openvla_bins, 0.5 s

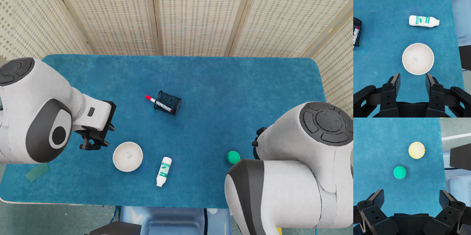R 223 122 582, 6 35 93, -18 92 -34, 85. L -213 54 629, 16 40 90, -22 91 -36, 40. Camera 876, -1 -36 -93

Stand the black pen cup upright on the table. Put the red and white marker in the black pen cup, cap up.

96 102 152 126 134 130 255 133 99 162 122 151 131 121
